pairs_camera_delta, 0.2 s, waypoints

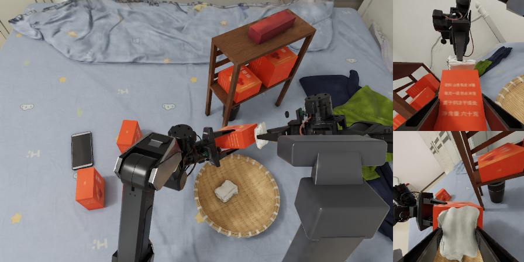R 202 10 750, -75 5 66, 62 -27 73, 42. L 112 28 773, 91 -26 33, 22 96 15, 49. Camera 876, 2 -53 -85

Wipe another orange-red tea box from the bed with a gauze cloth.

R: position x=-4 y=+1 z=+2 rotation rx=+0.1 ry=-0.1 rz=+0.2 grip=-42 | L: position x=-1 y=+0 z=+1 rotation rx=-0.1 ry=-0.4 rz=-0.2 grip=-42
